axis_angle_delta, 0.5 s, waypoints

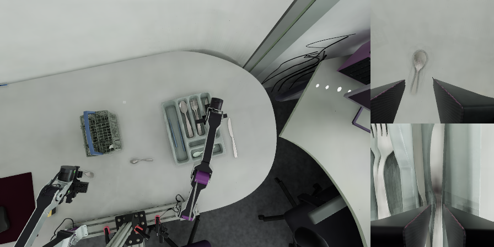R 451 -524 30, 9 -9 -99, 1 -100 9, 17. L 273 196 109, 5 12 -99, -93 36 0, 34. Camera 348 -358 1094, 10 -2 -99, -20 -98 0

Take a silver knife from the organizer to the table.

right position: 0.2 -0.1 -1.5; rotation: -0.18 -0.98 0.00 0.2; gripper: 1.6
left position: 0.0 0.0 0.0; gripper: 3.4
